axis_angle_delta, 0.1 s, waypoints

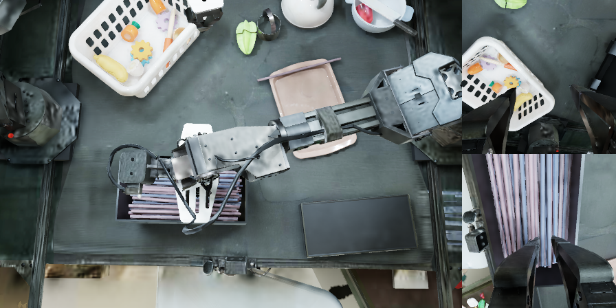R -161 68 180, 1 15 -99, 100 -1 1, 12. L 116 65 280, 1 0 -100, -96 -27 -1, 62. Camera -250 -8 838, 21 3 -98, 1 -100 -3

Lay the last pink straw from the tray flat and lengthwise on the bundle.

right position: 0.0 0.0 0.9; rotation: 0.95 0.21 0.22 1.2; gripper: 1.2
left position: 0.1 0.0 0.0; rotation: -0.06 0.53 0.85 0.1; gripper: 6.1
